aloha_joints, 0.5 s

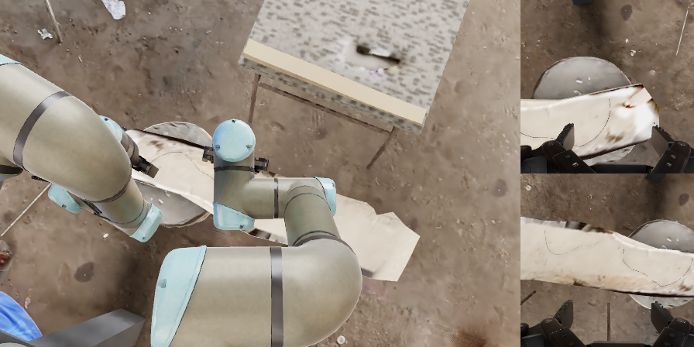R joints 112 -26 92 -159 -89 12, 544 92 631, 1 4 -100, -18 98 4, 87. L joints 81 -16 114 -188 -91 0, 470 341 535, 0 0 -100, 14 99 0, 88. Camera 362 -41 1922, 14 6 -99, 37 -93 0
[1.410, -0.280, 1.983, -3.285, -1.581, -0.006, 1.00, 1.950, -0.449, 1.608, -2.768, -1.547, 0.214, 0.99]

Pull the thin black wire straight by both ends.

[1.410, -0.280, 1.983, -3.285, -1.581, -0.006, 1.00, 2.073, -0.258, 1.575, -2.896, -1.579, 0.314, 1.00]
